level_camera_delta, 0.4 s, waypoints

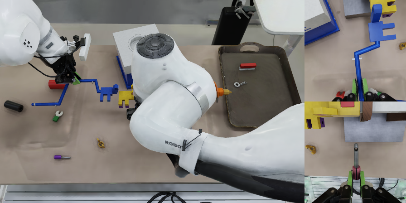R 6 687 324, -1 100 0, 100 1 5, 15. L -241 699 496, 27 96 1, 3 0 -100, 10. Camera 858, 1 86 51, 100 -2 0

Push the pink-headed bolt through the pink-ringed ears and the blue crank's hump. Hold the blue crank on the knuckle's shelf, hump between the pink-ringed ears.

R451486530503501499486 L531495487501499501490
